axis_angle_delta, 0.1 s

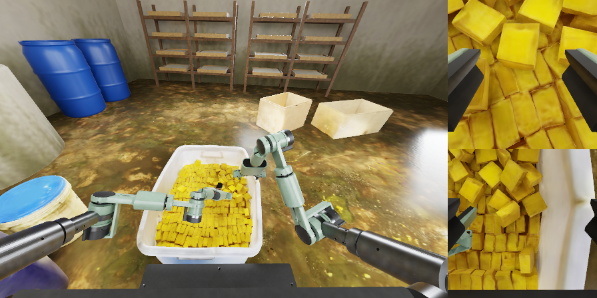R 623 -139 441, 41 -1 -91, -1 -100 1, 75. L 646 -20 284, 58 -32 -75, -41 -91 7, 55. Base. Camera 102 -2 1027, 79 -2 -61, -1 -100 2

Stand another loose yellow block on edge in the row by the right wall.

right position: 0.0 0.0 0.0; rotation: 0.06 1.00 -0.02 0.1
left position: 0.5 0.4 -0.1; rotation: 0.72 -0.56 -0.41 3.6; gripper: 5.7
